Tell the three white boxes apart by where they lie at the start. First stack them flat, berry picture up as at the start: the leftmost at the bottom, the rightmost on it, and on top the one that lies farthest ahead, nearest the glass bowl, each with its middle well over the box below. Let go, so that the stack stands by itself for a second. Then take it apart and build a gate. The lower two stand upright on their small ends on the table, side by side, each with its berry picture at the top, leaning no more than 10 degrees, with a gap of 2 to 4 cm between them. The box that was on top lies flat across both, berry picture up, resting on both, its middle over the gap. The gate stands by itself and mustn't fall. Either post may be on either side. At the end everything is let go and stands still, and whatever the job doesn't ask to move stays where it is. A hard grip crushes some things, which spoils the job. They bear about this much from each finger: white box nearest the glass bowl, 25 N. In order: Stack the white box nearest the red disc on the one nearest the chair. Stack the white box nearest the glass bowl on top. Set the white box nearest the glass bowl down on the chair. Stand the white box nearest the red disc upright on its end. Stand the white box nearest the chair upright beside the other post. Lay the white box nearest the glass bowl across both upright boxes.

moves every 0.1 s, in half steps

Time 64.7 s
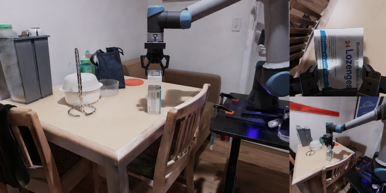C520 R512567511500600500400500506060

R500534500
R500534500
R500534500
R502530501
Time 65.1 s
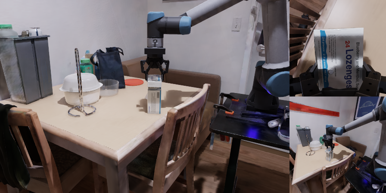C520 R512573511500600500400500506060

R502528501
R502522501
R500516500
R500512500
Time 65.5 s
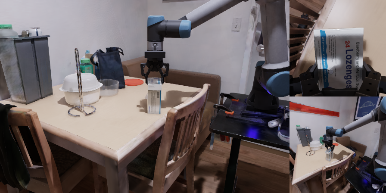C520 R512576511500600500400500506060

R500510500
R502508501
R502504501498500499525
R502504501498500499525
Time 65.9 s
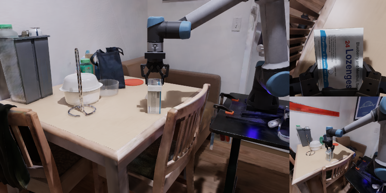C520 R512577511500600500400500506067

R500502500498500499524
R500502500500500500512
R500488500
R499476502
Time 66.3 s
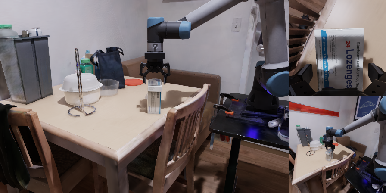C520 R512577511500600499400500506085

R499466502
R499464502
R498460499
R497470501
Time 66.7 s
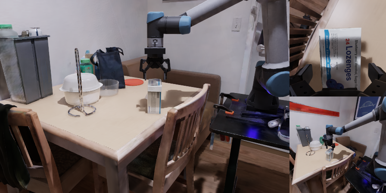C520 R513572511501600499400501506085

R497480501
R497490501
R497490501
R497492501
R498492499
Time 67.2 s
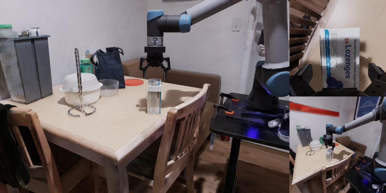C520 R512570511500600499400501506085

R500494500
R500496500
hold
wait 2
R497476501
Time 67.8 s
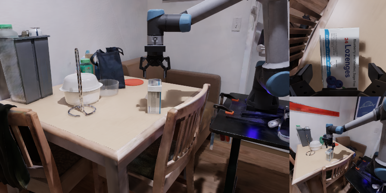C520 R512569511500600499400500506085

R496420500
R498372499
R503378499
R503436499
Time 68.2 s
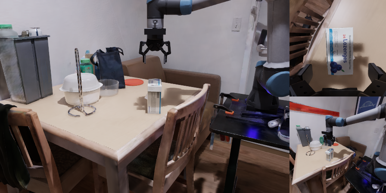C520 R512551511500600499400500506085

R500482500
hold
hold
hold
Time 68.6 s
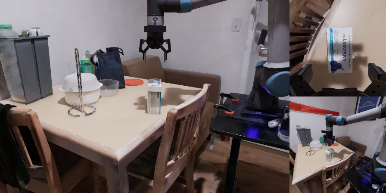C520 R512549511500600499400500506085

hold
hold
hold
hold
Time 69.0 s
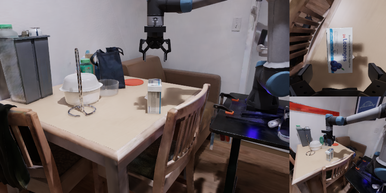C520 R512549511500600499400500506085

hold
hold
hold
hold
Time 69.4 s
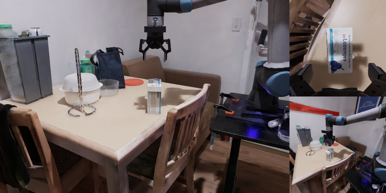C520 R512549511500600499400500506085

done
